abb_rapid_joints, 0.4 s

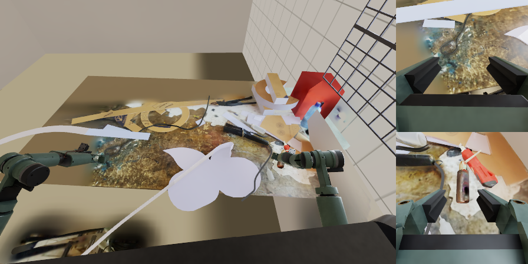R joints 94 -96 -68 -108 -12 79 26, 527 -492 71, 48 -31 -82, -54 -84 0, 53. L joints 81 85 -83 -114 -12 81 -9, 586 394 160, 58 -20 -79, -34 -94 -1, 75. Torso joints 668. Base. Head -6 49. Camera 107 -7 821, 66 -7 -75, -10 -99 1
T_ROB_R: MoveAbsJ [94.0,-96.3,-68.3,-107.8,-11.5,79.3,25.7], vmax, fine, tool0;
T_ROB_R: g_MoveTo 53.4;
T_ROB_L: MoveAbsJ [80.6,84.9,-82.7,-114.3,-11.6,80.6,-9.3], vmax, fine, tool0;
T_ROB_L: g_MoveTo 75.4;
Set_torso [668.4];
Set_base [0.0,0.0,0.0];
Set_head [-5.6,48.7];

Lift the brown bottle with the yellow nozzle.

T_ROB_R: MoveAbsJ [94.9,-94.8,-69.0,-99.3,-12.0,72.7,29.0], vmax, fine, tool0;
T_ROB_R: g_MoveTo 54.7;
Set_base [0.0,0.1,0.0];
